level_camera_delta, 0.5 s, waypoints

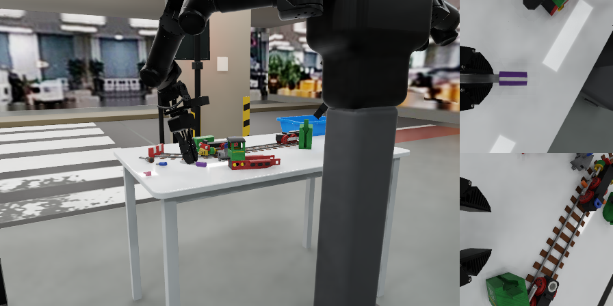R 358 166 1387, -54 80 28, 41 -4 91, 46. L -129 293 1140, 27 95 -17, -53 0 -85, 10. Camera 344, 0 23 97, 100 0 0

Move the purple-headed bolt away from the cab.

R500500500500500500501 L498504502500500500490
